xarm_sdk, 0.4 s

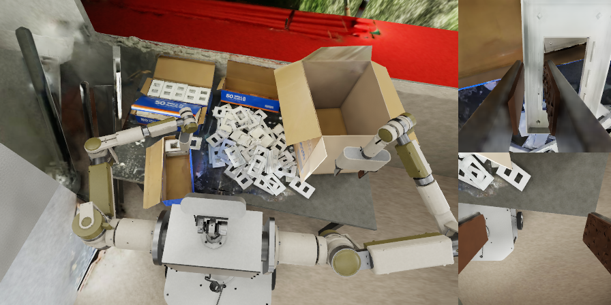R 310 -475 395, 1 -1 -100, -1 -100 1, 84. L 512 208 133, 1 9 -100, 100 -6 0, 15. Camera -148 -43 1386, 45 3 -89, 8 -100 1
right.set_servo_cartesian([309.7, -474.9, 394.8, 179.4, -0.6, -0.4])
right.set_gripper_position(850)
left.set_servo_cartesian([512.4, 208.0, 132.6, 179.9, -5.1, 86.7])
left.set_gripper_position(156)

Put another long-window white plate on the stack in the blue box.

left.set_servo_cartesian([523.4, 280.1, 117.7, 179.6, -5.1, 100.6])
left.set_gripper_position(0)
